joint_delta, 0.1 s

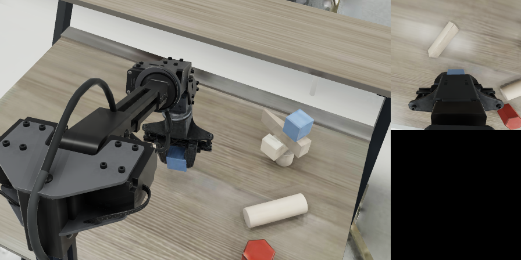R joints 12 17 12 0 61 -3, 326 71 60, 0 0 -100, 26 -96 0, 29. Camera -15 -132 603, 56 29 -78, 46 -89 0

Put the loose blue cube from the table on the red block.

R467441523504529493471
